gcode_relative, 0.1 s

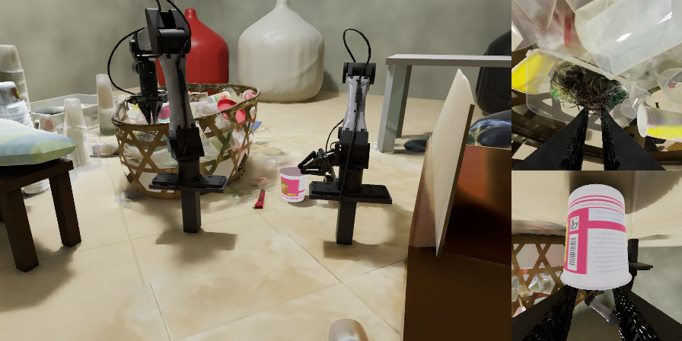R 279 -96 110, -16 93 -34, -99 -17 1, 49. L 251 425 265, -3 -1 -100, 2 -100 1, 20. Camera -921 -89 548, 93 12 -35, 13 -99 1

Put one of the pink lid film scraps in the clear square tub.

T1 G91 G1 X0.0 Y0.0 Z0.0 A0.0 B0.0 C0.0 S48.9
T2 G91 G1 X0.5 Y1.3 Z-3.0 A-0.1 B0.0 C0.2 S17.5
